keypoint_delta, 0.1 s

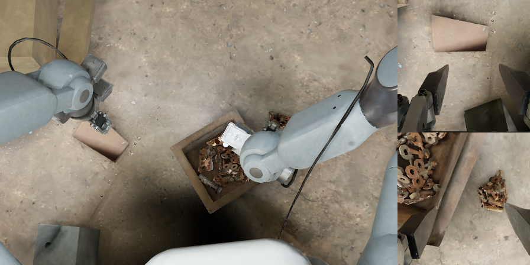R 156 1312 262, 10 95 28, 50 -30 81, 74. L -243 1236 292, 0 100 -1, 86 -1 -52, 56. Camera 1450, 0 98 21, 100 0 0

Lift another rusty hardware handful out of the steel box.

R468500495490500493520504484 L500500500496500503503500498
